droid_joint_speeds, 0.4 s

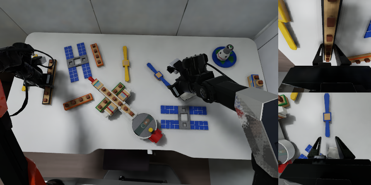R joints 20 128 -80 8 10 -17, 438 -102 67, 37 34 -87, 69 -73 0, 42. L joints 17 140 -101 46 -2 12, 398 455 15, 0 0 -100, 11 -99 0, 31. Camera 178 23 690, 32 2 -95, 8 -100 0

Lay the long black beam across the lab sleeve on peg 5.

[0.00, 0.00, 0.00, 0.00, 0.00, 0.00, 0.56, 0.01, -0.04, -0.04, 0.06, 0.01, 0.00, 1.00]
